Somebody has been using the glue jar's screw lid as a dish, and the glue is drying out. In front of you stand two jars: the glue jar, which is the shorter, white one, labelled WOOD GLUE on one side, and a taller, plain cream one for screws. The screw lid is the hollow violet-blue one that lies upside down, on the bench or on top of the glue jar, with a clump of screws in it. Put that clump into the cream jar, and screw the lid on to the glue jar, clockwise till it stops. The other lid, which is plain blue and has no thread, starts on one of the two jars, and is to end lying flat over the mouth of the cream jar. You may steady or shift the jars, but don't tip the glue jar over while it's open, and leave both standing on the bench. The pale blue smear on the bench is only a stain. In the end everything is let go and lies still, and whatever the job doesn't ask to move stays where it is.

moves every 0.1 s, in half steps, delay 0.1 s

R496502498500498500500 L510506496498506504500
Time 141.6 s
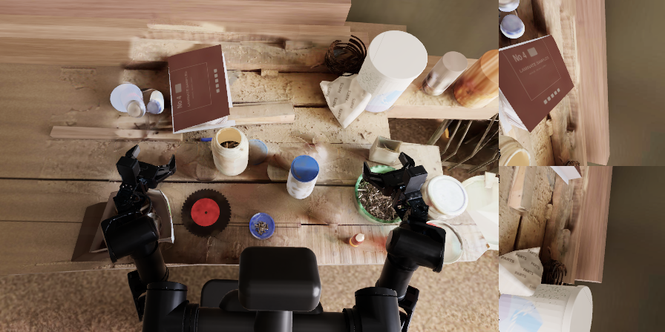C570 R596752353476526594597498525107e593781239 L432753358527526593596498472107e437783248

R492504498498496498500 L517514489496510506500
R484510497496492498500 L537528478495520512495
R476514495496490498500 L553540469491530518495
R470520495494488496500 L570556457487540525490e425476442
R464522494492484496500e529488489 L580564450485546531492e415466444
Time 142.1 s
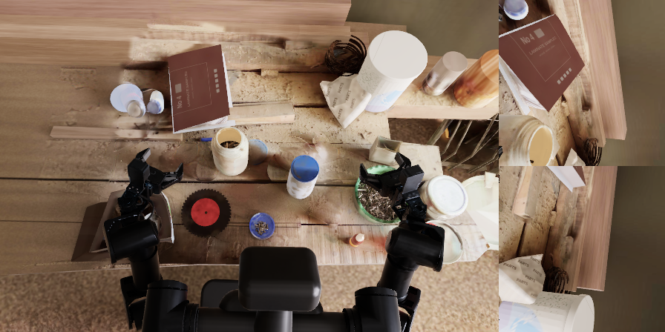C570 R592754352471529591595497531107e595780238 L443760353543535583587508452101e428780242

R456526492490482494500e536486490 L581572444484548533489
R455530490490480493500 L587572444483550531493
R443534489488476493500 L587572444484550533489
R441538487486474493500 L587570444484550533492
R435538487486472493500 L587570444485550531489
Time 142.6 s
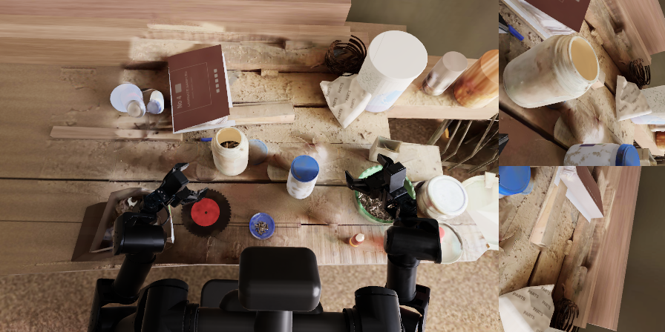C570 R578761350455539580587496550107e603776238 L465777339559560554554520418085e409770239

R437538487488472491500 L585568446485550531493
R437536487488472491495 L585568444483552531490
R439536487488474493495 L583564446486552533493
R445530491488476495495 L584562448488550533489
R449528490490478494500 L586562448487550531492
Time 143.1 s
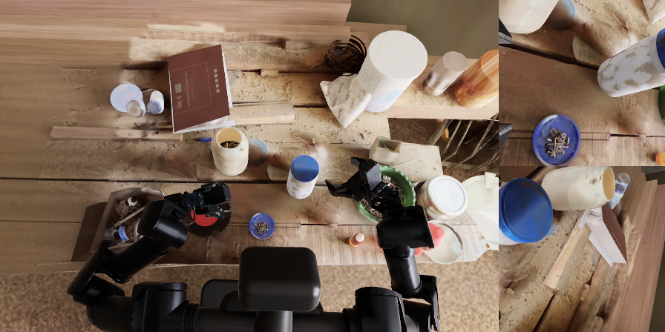C570 R563770346441551563572498569102e609772241 L486794325555581518508517402071e402761257

R460522494492482494500 L584560450485550531490
R464520494492484494500 L582558450487550531493
R474514495494488496500 L570548460491542524492
R478510495496490496500 L556540467491534520495
R486508497498494498500 L537526480495522514500
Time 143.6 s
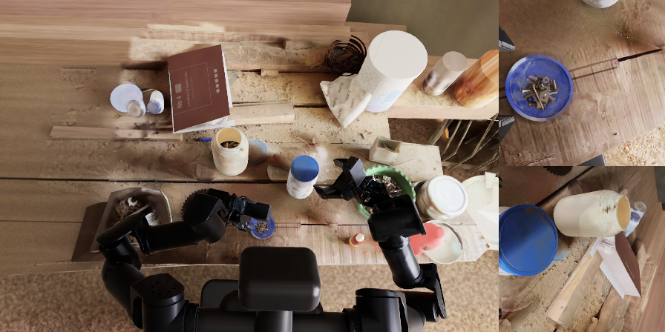C570 R555775345436557552563500578102e612770247 L504808313536593490467502406059e413760279

R490506498498494498500 L525516489498514508500
R494504498 L510508496498506504500
L504502498
hold
hold
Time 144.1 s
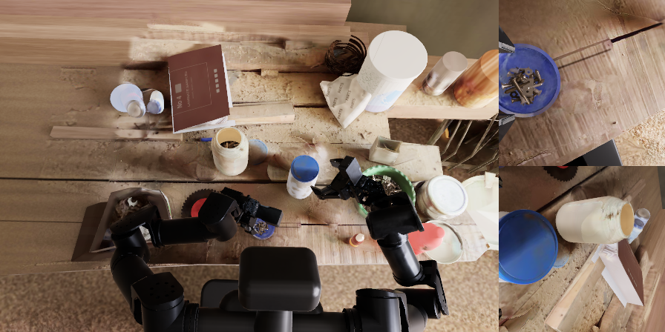C570 R553775345435558550561500579102e612769249 L507810311532594487462500408058e419760284

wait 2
R488504509 L508512496
R475510517 L516522493
R463514526 L521534489
R455518528 L523538489
R461518526 L516538491
R469518522 L508534496
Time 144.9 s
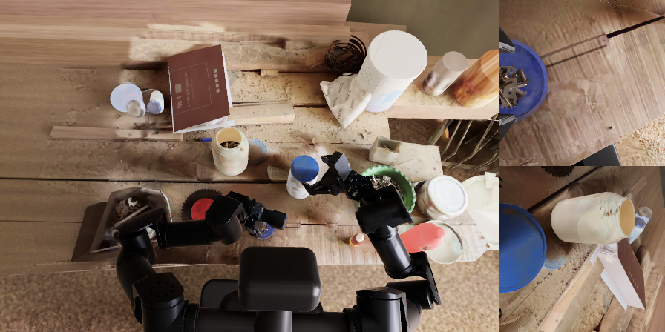C570 R546779350436558550561500579102e609770253 L511817310532594487462500408058e422763283

R477516519 L502528498
R481514515 L502524498
R488508509500502502460 L500516500500502500460
R494504504500502502460 L500508500500502500460
R498502502500500500460 L500502500502500500460
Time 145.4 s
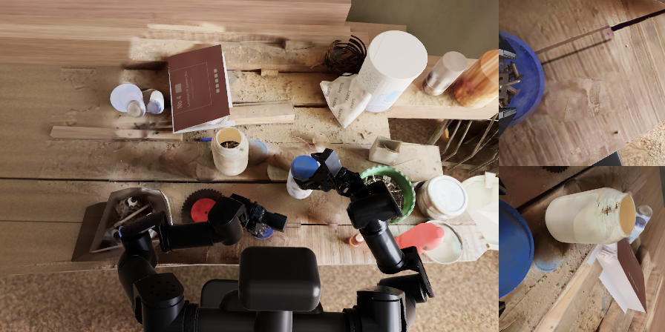C570 R541782353435557550561500579089e606771257 L512822309532594486461500408041e423764282

R502502502500500500460 L498504500500498500460
R502480500500500500460 L498486498500500500460
R502460500500500500460 L498468498500500500460
R479434511502492500490 L498434504
R457422520504484500490 L498410510
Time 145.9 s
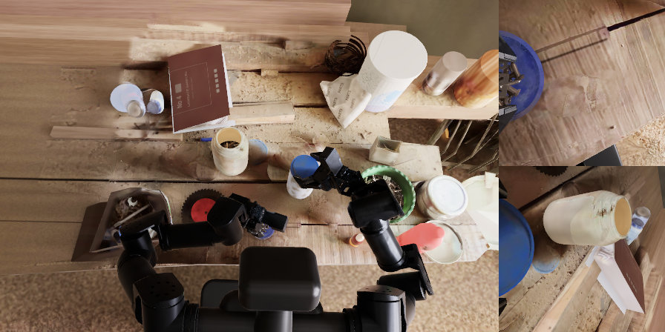C570 R540776353434558548560501580089e605769262 L511816308531594485461498408041e422762285

R427432532504472500490 L489394531506504504490
R410452536504464500490 L478388545508508508490
R429470530502472500490 L467388564513510511490
R455480520502484500490 L461388572513510511490
R481490511502494500490 L458390580513510513490e479392553
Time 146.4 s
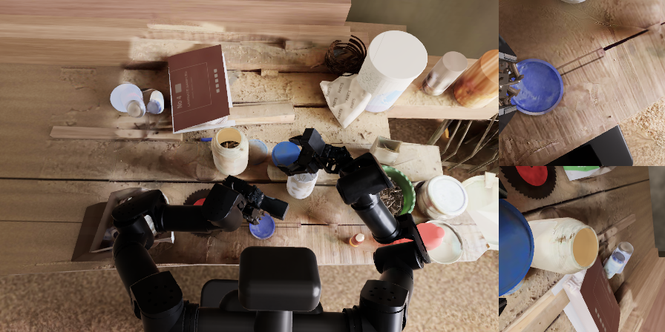C570 R524766358425557533541500591089e603762278 L506792316524596487455499411041e421750295

R492496504 L456390584515510513490e476384547
L453402600517512513490
L451418607513512513490
L452448621511508511490
L454466628510506509490e505434518
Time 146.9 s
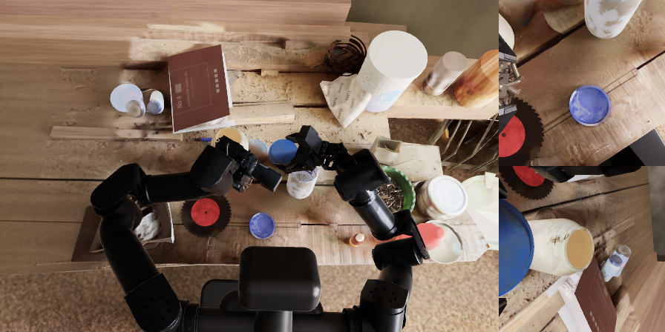C570 R523766359425557532539500592089e602761280 L494769342510599494444501417041e419727304

L454486628506504510490e515438521
L452490633509504512490
L462496616506504510490
L467496602506504508490
Re508492502 L477496571504502506490e531470517
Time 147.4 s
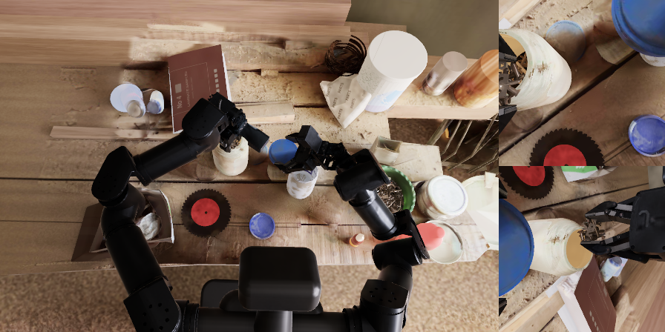C570 R523765359425557532539500592089e602761280 L485768369502600498439500420041e423718308

Re508492502 L486498545502500504490e523470511
R504500502 L491496522
L496498508
hold
hold
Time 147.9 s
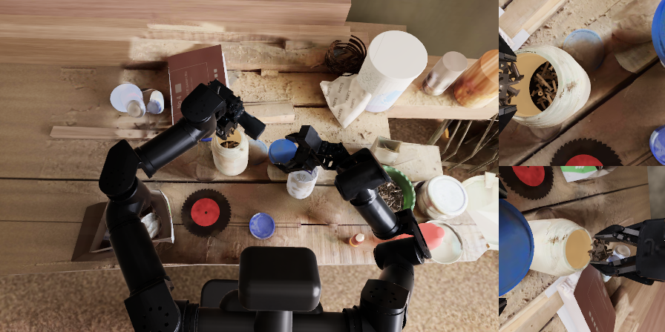C570 R522765359425557532539500592089e603760280 L482767377499600500439499421041e428714311

hold
L510514494
L517530487
L513540487
L508540492
L502536496e500500500
L502532496e500496500
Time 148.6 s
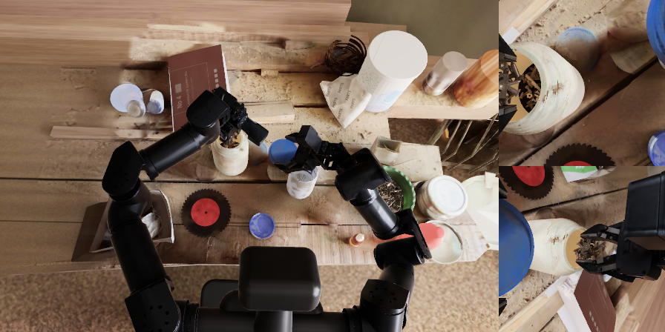C570 R522765359425557532539500592089e603760280 L485776375501600500439500421041e428716311

L496516500500500502514
L498506500500500500508
L500502500500500500506
hold
L500482500
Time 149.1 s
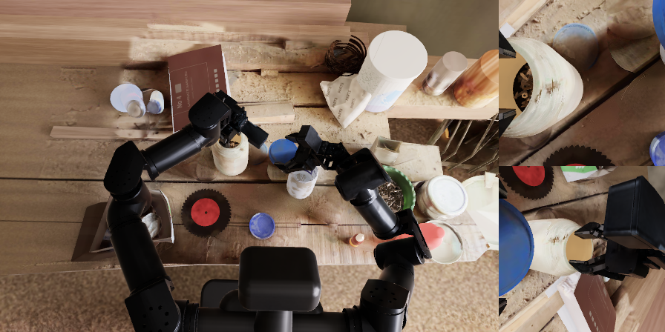C570 R522765359425557532539500592089e603760280 L484778375500600500439499421049e427715311

L502462500
L507440478
L512432455e471456489
L526458413e459464484
L532488380
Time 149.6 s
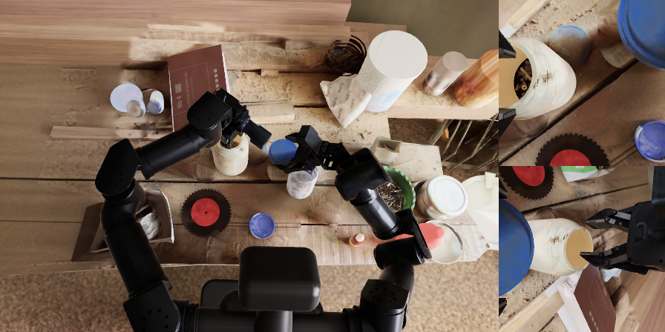C570 R522765359425557532539500592089e603760280 L487767368500600499440500420049e425711310

L537512362
L539516362
L542542372500504500510
L542566382500504500510
L541596400498504500522
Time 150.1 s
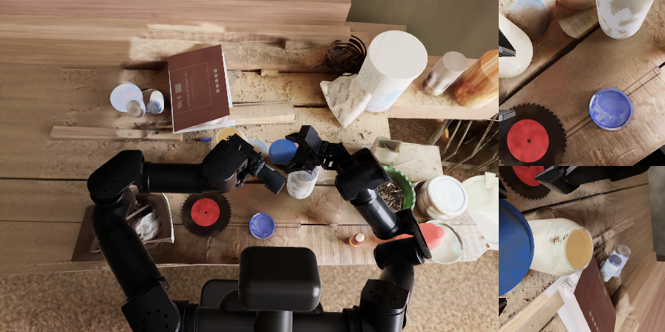C570 R522765359425557532539500592089e603760280 L498773334500600501440501420056e422714308

L542614416498504500517
L538626424496502502526
L538628426496502502518
L535618434496502500522
L529606438496500500514
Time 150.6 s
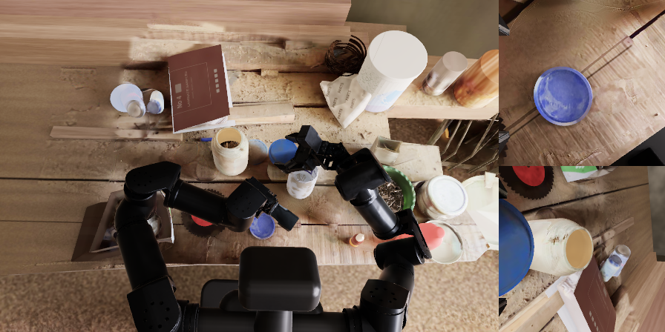C570 R522765359425557532539500592089e603760280 L507799318501600502439502421088e431727310

L520574457496500502513
L513550469496502502507
L506522490
L500508494
hold
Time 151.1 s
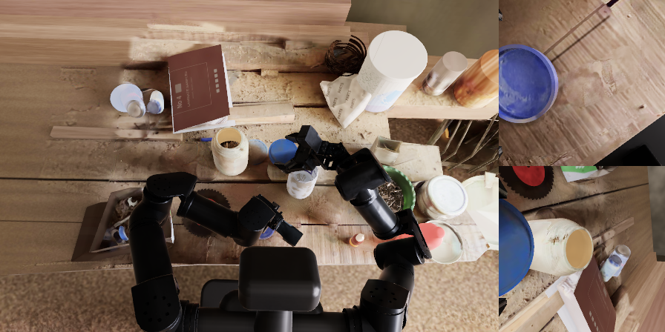C570 R522765359425557532539500592089e602760281 L511813311500600500438500422104e438738308

hold
R484500507 L500516498
R471502513 L502532498
R435502525 L500544496
R412504534 L500546496
R386502540 L498544496
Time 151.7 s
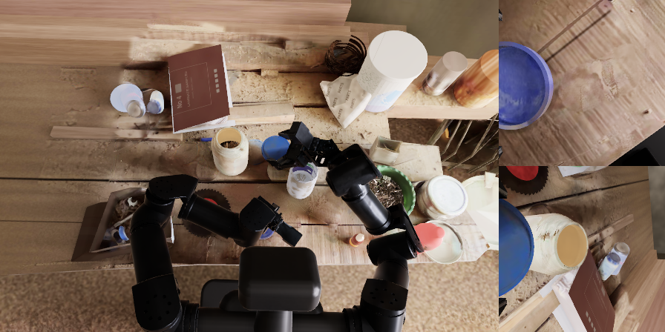C570 R512767364425558533540500592089e594759286 L512820311500600501438501421104e438741307

R378502546 L500540496
R376500546 L500534498
R382500544 L500528498
R409504532 L500516498500498500460
R435508523e461470526 L500508496500498500460
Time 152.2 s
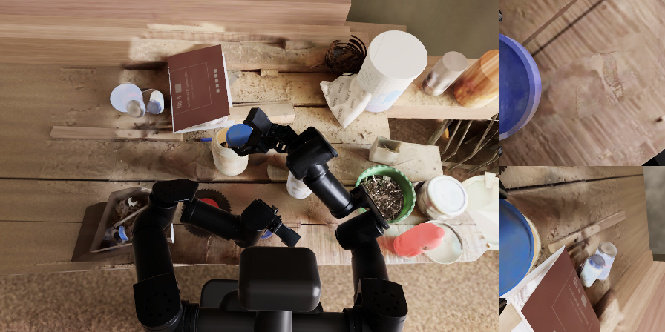C570 R484768375425557532539500592089e574756296 L511828311500600500439500421096e439745305

R467516514e489478517 L500502498500500500460
R486520509 L500502498498500500460
R496522504 L500482498498500500460
R498524500 L500464498500500500460
R498516498500500500516 L502430504502500496490
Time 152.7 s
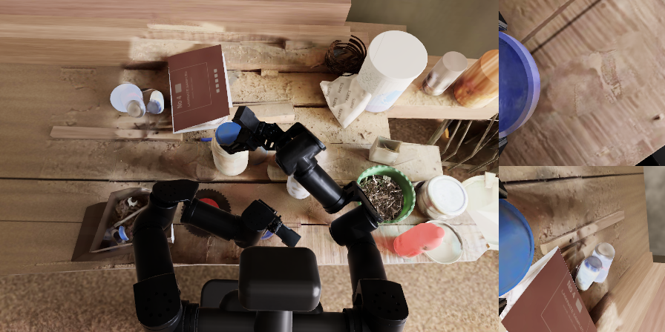C570 R480773378424557532539500592089e571753298 L512825310500600500439500421092e437744305

R500510498498500500516e516488507 L502408506502500494490
R500504500500500500514e519482511 L511404519509500476490
R506500506502500498505 L517410527514500461490
R510490500 L515424529516498451490
R516482493 L520430531517498445490e399532433
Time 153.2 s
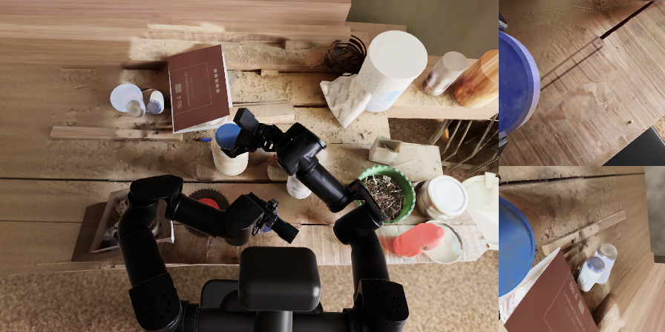C570 R480774377424557532539500592104e574751299 L515805314520598507440518422092e427739304

R531464488 L515436529517496445490
R543450484e548482504 L515438529515496443490
R559448475496496504500e562478501 L515438529515498443490
R571452470490490504500 L512438533515496445490
R582460460482484509500 L512438531515496447490
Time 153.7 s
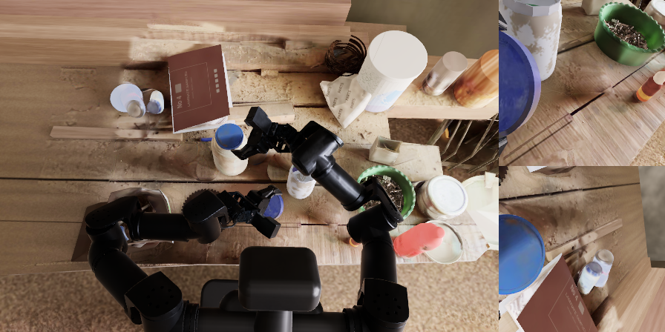C570 R491764370422557525534506594104e586748298 L522785323570568523465561429092e405745285

R588464454477480515500 L512440533515496447490
R596470453473480515500 L512442533515496447490
R596472451473480513500 L512442533515496447490
R596472451475480513500 L512442533517498447490
R596470451475480515500 L512444535517498445490e519540485
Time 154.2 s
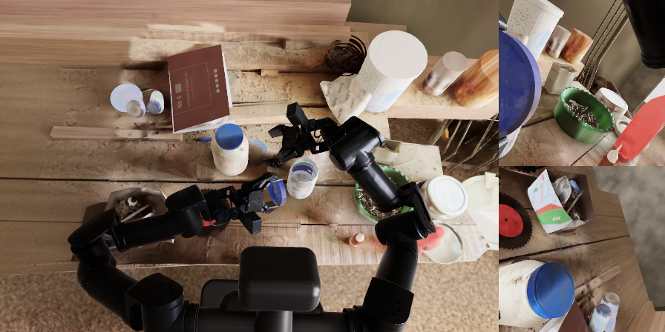C570 R513756355412547493511533594104e603744294 L526767332593520532503581441092e400748276

R592472453475482515500 L514444533515498447490e532550492
R586476456475482513500 L516446531513498447490
R570482464478484509500 L513454529512498457490
R557486473484488507500 L511464523510498465490
R537490482490492506500e511500489 L507474516507498476490
